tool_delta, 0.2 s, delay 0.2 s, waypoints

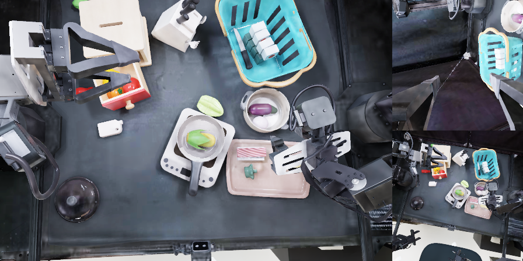R 197 561 61, -17 86 49, -95 -2 -30, 52. L -91 316 120, 93 36 11, -36 93 -3, 60. Camera 699, 0 99 13, 100 0 0

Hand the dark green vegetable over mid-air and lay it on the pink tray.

R492490503502498498501 L500500500500501500501
